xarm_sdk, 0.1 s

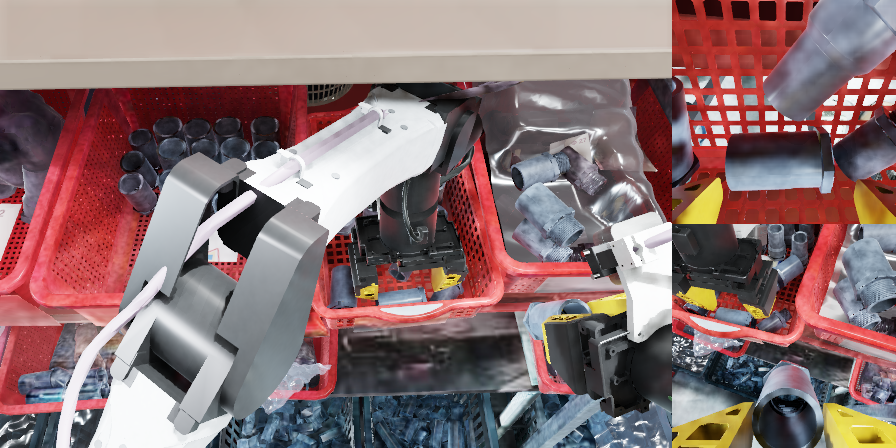R 247 -198 188, 69 24 -68, 32 -95 -1, 33. L 360 -76 52, -16 -6 -99, 9 -99 4, 65. Camera 50 14 616, 58 -2 -82, -3 -100 0
right.set_servo_cartesian([247.1, -197.9, 187.6, -179.2, -47.2, 18.2])
right.set_gripper_position(296)
left.set_servo_cartesian([360.0, -76.1, 52.0, 177.6, 9.5, 4.8])
left.set_gripper_position(586)

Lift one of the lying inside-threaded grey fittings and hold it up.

right.set_servo_cartesian([247.1, -197.9, 187.6, -179.1, -47.1, 18.2])
right.set_gripper_position(199)
left.set_servo_cartesian([351.6, -73.9, 32.3, 178.0, 12.1, 6.6])
left.set_gripper_position(593)
